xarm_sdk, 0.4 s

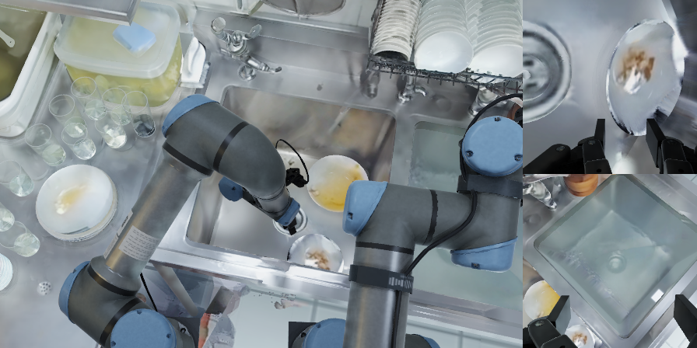R 282 -448 795, 27 -40 -87, -82 -57 0, 88. L 406 -113 107, -50 -36 -79, -64 -46 62, 38. Camera -113 -48 1632, 42 2 -91, 4 -100 0
right.set_servo_cartesian([282.1, -448.0, 794.9, 179.8, -29.0, -55.2])
right.set_gripper_position(850)
left.set_servo_cartesian([405.8, -113.4, 107.3, 141.8, 0.0, -54.1])
left.set_gripper_position(365)

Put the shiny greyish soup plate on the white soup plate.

right.set_servo_cartesian([281.9, -448.2, 795.0, 179.8, -29.0, -55.2])
left.set_servo_cartesian([404.1, -132.8, 81.3, 141.0, 0.1, -49.8])
left.set_gripper_position(359)
